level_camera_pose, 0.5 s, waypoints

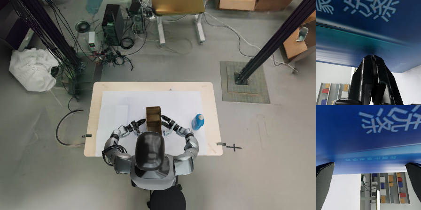R 47 1105 326, -82 13 56, -1 -98 21, 82. L -77 1107 320, 82 15 56, -3 98 -22, 0. Camera 1191, 1 93 37, 100 -2 0
R512776332418513556499402521082 L481777330582515556497598478000

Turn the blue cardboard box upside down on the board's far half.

R507764331415530543499417556082 L484764331585530544500583444000
